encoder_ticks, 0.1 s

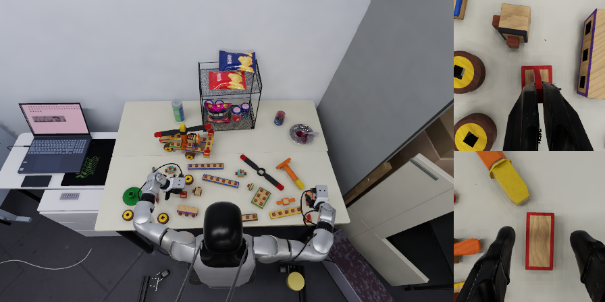R joints 0 -80 3 27 67 25 28, 271 -425 68, 70 0 -71, 0 -100 0, 45. L joints -57 70 -57 27 -26 -7 -77, 295 207 67, 0 -52 -86, -100 4 -3, 5. Camera -157 8 1169, 53 -2 -85, -1 -100 2
2052,1141,2087,2352,2809,2334,2372,45,1398,2847,1403,2355,1755,1966,1170,5

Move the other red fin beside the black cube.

2052,1141,2087,2352,2809,2334,2372,46,1402,2831,1383,2406,1757,1934,1179,0
